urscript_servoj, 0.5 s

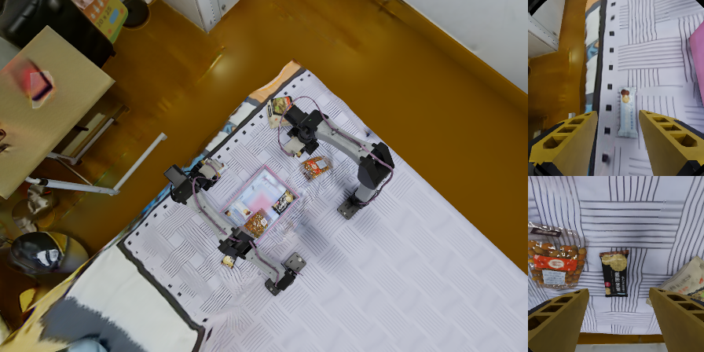R joints 2 110 87 -67 -3 -90, 358 -213 92, -1 5 -100, 100 3 -1, 77. L joints 1 150 144 -72 36 87, 545 143 95, 19 -59 -79, -98 -6 -19, 54. Camera 281 84 1085, 9 -8 -99, -70 -71 0
servoj([0.0267, 1.9269, 1.5101, -1.1633, -0.0484, -1.5730]) # right
rq_move(46) # right
servoj([0.0181, 2.6112, 2.5213, -1.2577, 0.6338, 1.5156]) # left
rq_move(109) # left

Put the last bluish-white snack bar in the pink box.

servoj([-0.0085, 1.9074, 1.4960, -1.1673, -0.0006, -1.6395]) # right
rq_move(43) # right
servoj([0.0199, 2.6268, 2.5338, -1.2646, 0.6430, 1.5159]) # left
rq_move(108) # left
